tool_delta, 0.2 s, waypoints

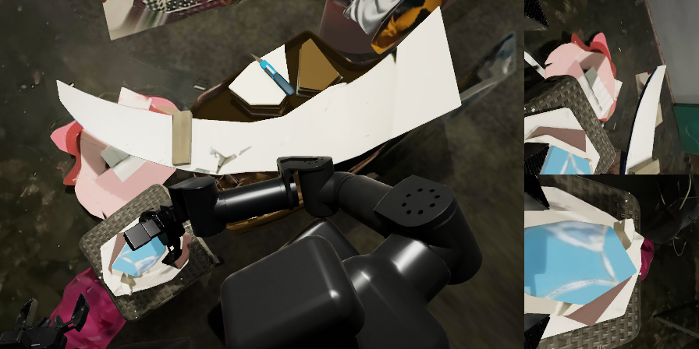R -312 1088 30, -49 80 -36, -59 0 80, 79. L -513 1005 -81, -8 58 81, 100 0 10, 82. Camera 1142, 0 98 22, 100 0 0

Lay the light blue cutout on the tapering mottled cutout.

R496500506500500500483 L500500500
